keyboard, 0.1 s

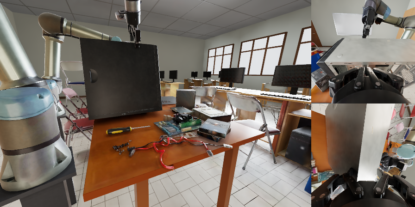R -130 -180 816, -9 78 62, -43 -59 68, 82. L -179 -108 942, 36 37 -85, -92 0 -39, 0. Camera 271, 0 24 97, 100 0 0

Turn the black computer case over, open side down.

R> a1 w1 L> w1
